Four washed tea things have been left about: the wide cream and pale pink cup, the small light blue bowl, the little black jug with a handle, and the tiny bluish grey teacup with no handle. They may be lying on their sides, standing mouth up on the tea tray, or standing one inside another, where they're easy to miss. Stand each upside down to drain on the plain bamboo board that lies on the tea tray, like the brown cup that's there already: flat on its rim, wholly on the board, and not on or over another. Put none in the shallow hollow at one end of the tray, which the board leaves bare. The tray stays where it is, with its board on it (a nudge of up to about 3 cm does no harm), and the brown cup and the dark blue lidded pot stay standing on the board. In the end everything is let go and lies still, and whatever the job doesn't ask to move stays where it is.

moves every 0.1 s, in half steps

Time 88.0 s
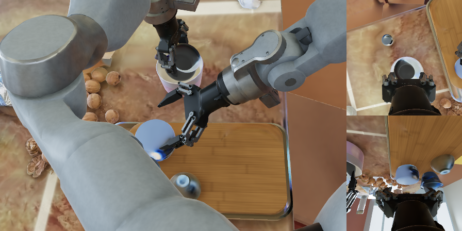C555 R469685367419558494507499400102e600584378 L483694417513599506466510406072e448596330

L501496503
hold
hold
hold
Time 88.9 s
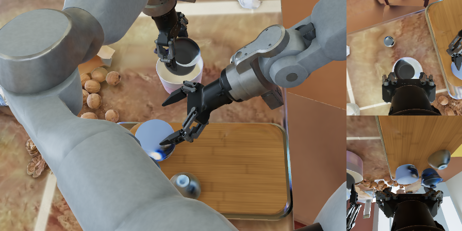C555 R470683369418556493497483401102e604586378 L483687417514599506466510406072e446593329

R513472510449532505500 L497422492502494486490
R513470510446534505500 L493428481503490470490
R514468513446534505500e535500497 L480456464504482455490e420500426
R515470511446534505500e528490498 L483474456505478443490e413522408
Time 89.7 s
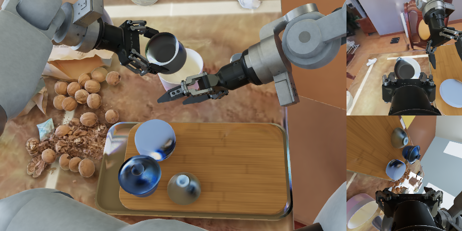C555 R476671374411546496460419457102e620590376 L478670403574563525509526404072e421601298

R515468514445534505500 L478492445504474436490
R515470511447534504500 L478492448504474436490
R511470510446534505500e525496494 L475494446502474435490
R507470508446534505500e515486496 L475496446502474435490e503568428
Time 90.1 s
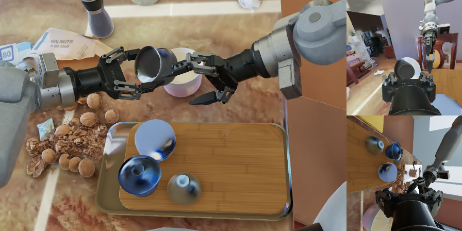C555 R479666377409542502458409504102e626590375 L474666393588521542538518409072e418612281

R499476511447532504500 L471496444503474433490e512576428
R490478506447532504500 L469492443505472429490
R476480504449532505500e488502503 L471498449504474436490
R471484500452530504500e474494508 L481502451502478441490
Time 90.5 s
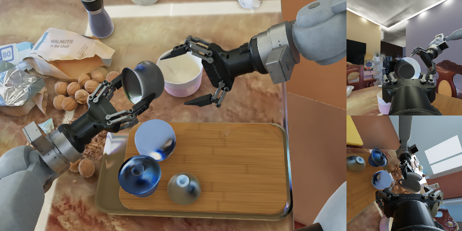C555 R477662379410542508466419548102e627591375 L468663383578477558559497419072e421625269

R475490497470518503500 L490498466502484459490e529558454
R484492497483510503500 L494502475500490476490e526548459
R492496498490506502500e485486504 L495494491502496487490
R495496497e487480505 L500498496
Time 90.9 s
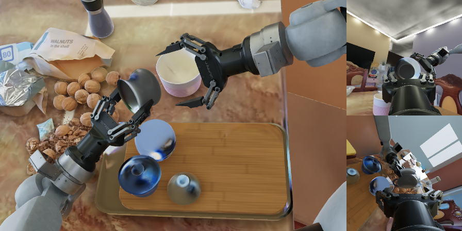C555 R475661380410542510472425560102e624590375 L467662379570465562562487423072e425633263

R497500496
R497500496
R497498496
R497498496
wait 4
R492502498
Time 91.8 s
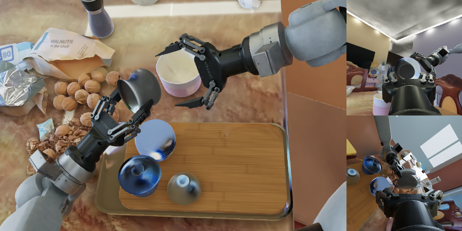C555 R474661379410542510472425560102e622588376 L467662379570465562562487423072e425633263

R483506499
R471512500501500498500e456484508
R462516502e442480510
R463516502
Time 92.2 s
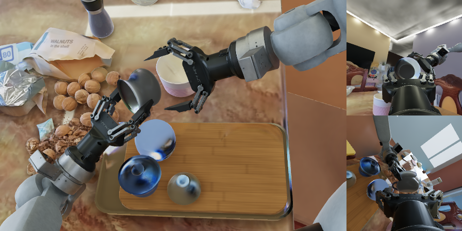C555 R468663378410542509471425560102e615587377 L467662379570465562562487423072e425633263

R468516507
R477514507
R483508503e471486501
R492504503e479482501
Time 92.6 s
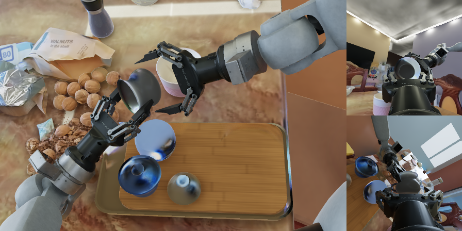C555 R464665379410542509471425560102e609587378 L467662379570465562562487423072e425633263

hold
R503502504
hold
hold
hold
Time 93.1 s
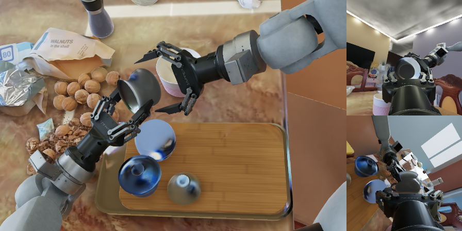C555 R464665379410542510471425559102e608585378 L467662379570465562562487423072e425633263

R500500500502500501460
R500500500502500501460
R501502498500500500460
R500502500500500500460
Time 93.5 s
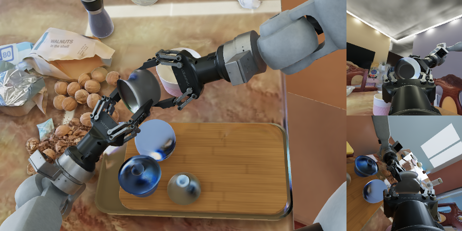C555 R464665379410542510471425559074e608585378 L467662379570464562562487423072e425633263

R500500500500500500460
R500500500500500500460
hold
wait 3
L500502500500500500516
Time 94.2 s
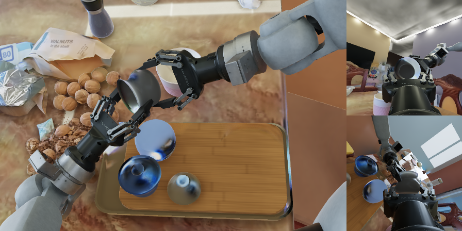C555 R464665379410542510471425559074e608585378 L467662379570465562562487423072e425633262

L499502497500500500516
L486508487500500500514
Re491484500 L473516478500498500505e512520479
R502498501504498500490e489480499 L445522467498496504500e512518470
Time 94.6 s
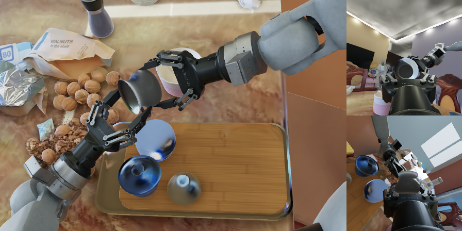C555 R464665380410542510471425559074e608584378 L464664375571464561562488422085e425634260

R502498496509494500490 L427522458496494503500
R511502492523482502490 L410496479492486512500
R520506490536474504490 L407472500489482519500
R531514490547466505490 L430450526490486522500e468440465
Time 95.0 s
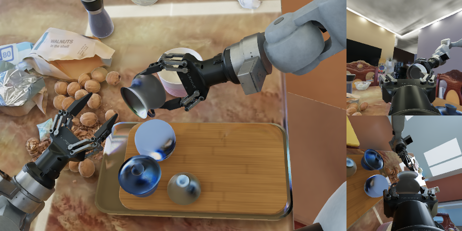C555 R466666377408539504466414537074e607581378 L447662373567475570570490429085e422627254

R536514490554462503490 L457454544489492523500e478454481
R540516495556462503490 L505476564492504521500
R537512491557460505490 L539500581496516518500
R536514490556460504490 L574526595495524515500
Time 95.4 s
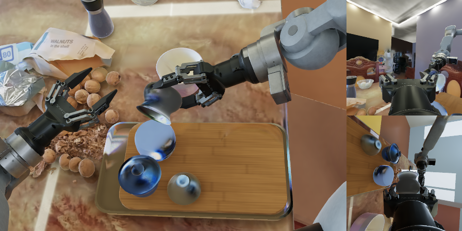C555 R473668374407536492465407488074e607576377 L451659386575490566566496425085e421626261

R535514492552464503490e505486498 L582540601492528516500
R535512492554462503490e508488497 L585542596491526524500
R536510495555462506490 L583546586487522532500
R538512494557462505490 L588550571481520544500
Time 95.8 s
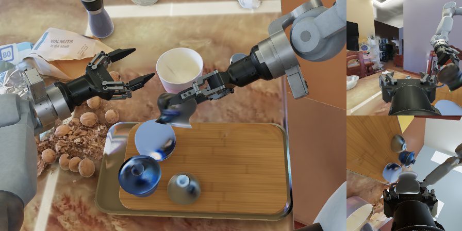C555 R480671371410538480479420444074e607573377 L469670403586513550551500414085e427629285

R537512491558460503490 L600554561479518554500
R538512489558458503490e495474496 L610552553478520560500e515470571
R537512491558458503490e500476496 L619550548478520560500e530474590
R537512496556462504490 L625548553477520562500
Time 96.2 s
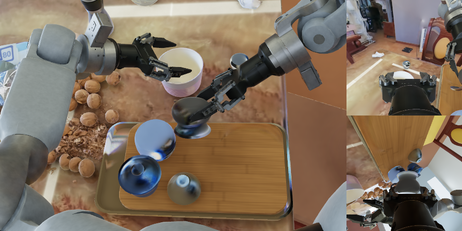C555 R487673368415544472501447415074e606569376 L487681413578552536540503408085e430624299

R537510493557460505490 L624556552474522568500
R537514487554462503490 L615550551477522562500
R536516489550464502490e505476494 L596548546480518555500
R532528489542470500490e516500499 L553540534486508540500
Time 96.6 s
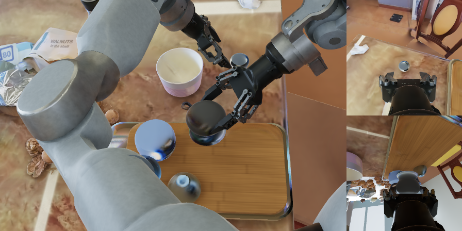C555 R494676365422554468529486405074e603562374 L510692422550585514524502403085e450614327

R522532495532478502490 L531526524490504526500
R514534493517488501490 L498516514495500515500
R510534498505496498490e518534509 L498504508
R506522501e525530508 L491502505
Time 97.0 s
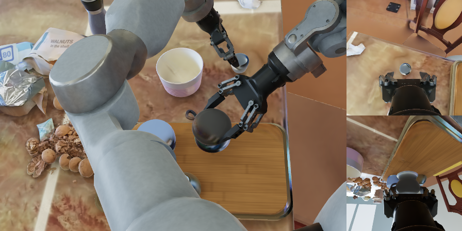C555 R496683364425558468539500408074e605566375 L515695425541591509522500402085e460611334

R502502505 L495502502
R503498504 L495500502
R505502503
R505502503
R505502503
R504502502
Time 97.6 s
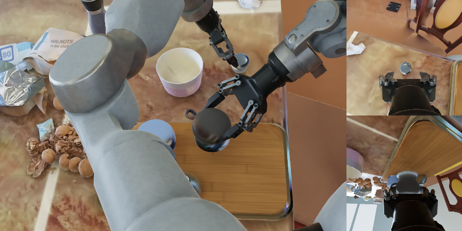C555 R496683364424557469538500408074e607567376 L515695425540591509522500402085e460611334

hold
hold
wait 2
R500504500 L504506502500500500466
R500508500 L507514503500500500466
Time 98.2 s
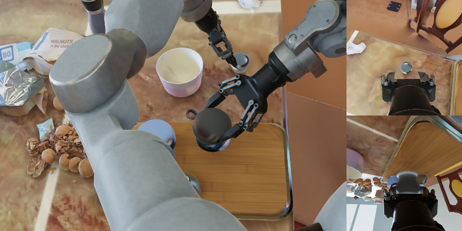C555 R496683364425558469538500408074e607568376 L514696426540591510523500403069e461611335

R501520498e517532506 L518526504501500498474
R501530498e521544508 L525538503499500497492
R497530501 L523540502
R496528503497502501490 L521534503
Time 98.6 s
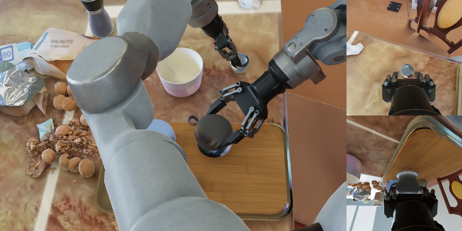C555 R497689364425558468538500408074e609574377 L518702427541591510523500403053e465613336

R497520501 L513526502
R496514498 L510518498
R498506499e513516502 L505508498
Re513514500 L506506496
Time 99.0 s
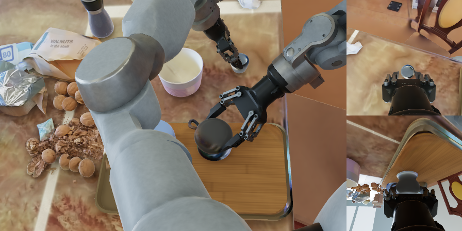C555 R497692364425558468539499408074e608577377 L518704427541591510523500403053e467614336

L506504496
L506504496
L506504496
L506504496
L505502498
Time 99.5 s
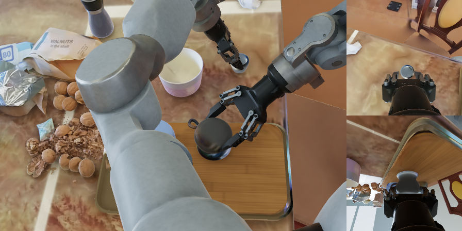C555 R497692364425558468538499408074e609577377 L519705427541591510523500403053e467615336

hold
hold
hold
hold
R500504500 L500500500500500500460
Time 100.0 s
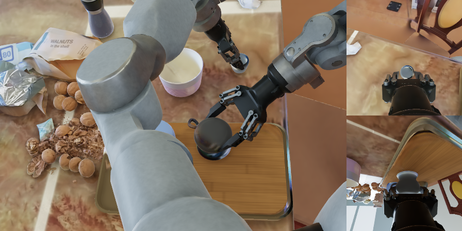C555 R497692364425557468538499408074e609578377 L519705427541591509523500403048e467615336

R500508500 L500500500500500500460
R498510499 L500500500500500500460
R498506499 L500500500500500500460
R499506497 L500500500500500500460
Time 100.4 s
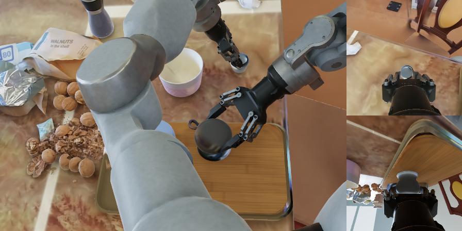C555 R497693364424557468538499408074e609579377 L519705427541591510523500403041e467615336

R499508497 L500500500500500500460
R499510497e504514500
R501514498e506514501
R504518500
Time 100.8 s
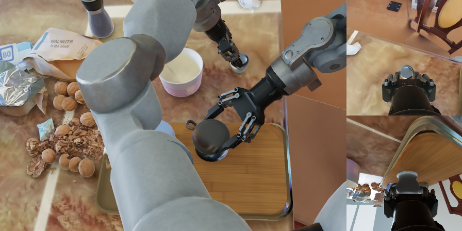C555 R495693364424556468538500408074e610581377 L519705427541591509523500403041e467615336

R500500500500500500490
R500500500
hold
hold
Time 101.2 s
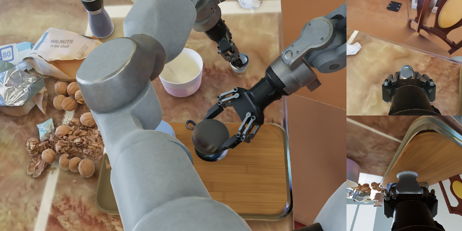C555 R495693364424556468538500408074e610581377 L519705427541591509523500403041e467615336

hold
R500502500500500500526 L500488500
R500502500500500500526 L500478500
R504496502500500500523 L492448494503496493490
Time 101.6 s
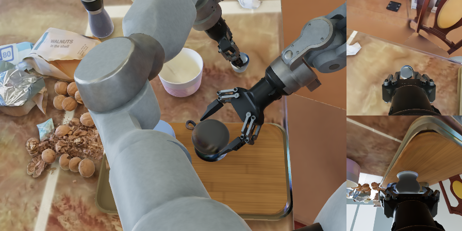C555 R495693364424556468538500408095e610580377 L519702426542590509523499403041e464615334

R506490501500500500507 L485426486504494487490
R512468503497502501500 L463424462510486469490
R517452506496502500500 L460430441515480454490
R507440508482510500500 L434450415515474445490
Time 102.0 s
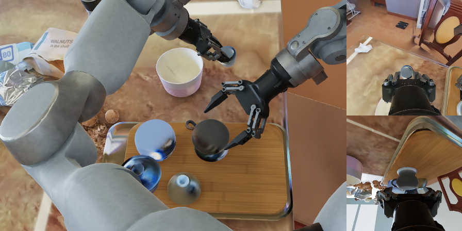C555 R497686365423555468536496407098e614577377 L509689418560576523536499407041e442619316

R495436506469518501500 L444448409516474439490
R482448500456524503500 L435444405518472433490
R470458499447528504500 L427444403521468433490
R466466497441530503500 L422452403518468435490
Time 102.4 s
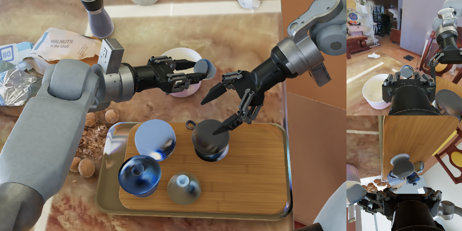C555 R493676365416543466519464409098e619579376 L495678399581536546553489416041e425629279

R462464500439532502500 L428452406516470439490
R464464501441532503500 L427452412516470439490e499516367
R466464497444532502500e503522499 L423458410516470439490e512518382
R465464494441532503500e500516500 L422458412516470439490
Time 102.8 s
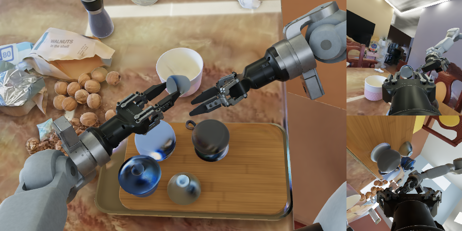C555 R486669366409529471501432427098e621586376 L482669383577497564561474425041e424631255

R463466489439530502500 L418460412515468441490
R461466488437532501500 L420460413515470441490
R462462491439534502500 L426462414514472442490
R467464491445528503500e490508502 L448474442510478460490e543532438
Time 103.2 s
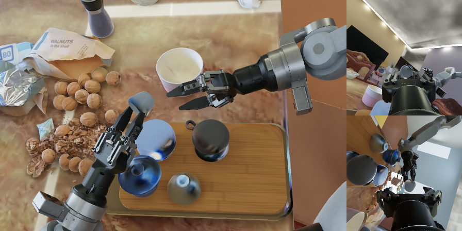C555 R478662366403518485488407465098e623591375 L465659365552460576560454435041e429634238

R471468491450524503500e480496504 L471484464507488477490e537528455
R479480492466518502500 L483482485506494487490
R485486490478512500500 L493492497
R492494494488506501500e486490502 L497494501
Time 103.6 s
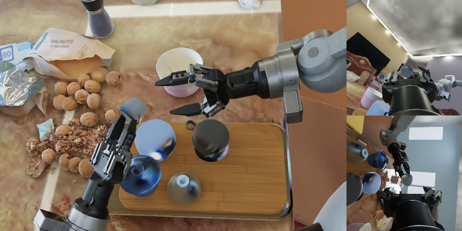C555 R474656366401514495487401494098e621591376 L462658361543453577559450437041e434638232

R497496496e485486504 L499494502
R501504498 L499494502
L499496502
hold
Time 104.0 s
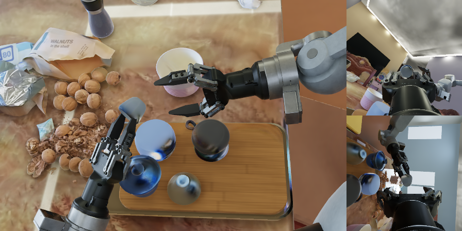C555 R474656365401513495487401495098e619590376 L462657361543452577559450436041e434638232

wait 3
R495500497
R490502498
R478504494e462484506
R469506494501500498500e450480507
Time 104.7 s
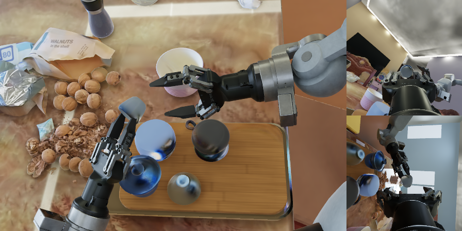C555 R471657364401513495487401495098e615589377 L462657361543452577559450436041e434638232

R463508489
R461508494
R464506496
R470504499e462496502
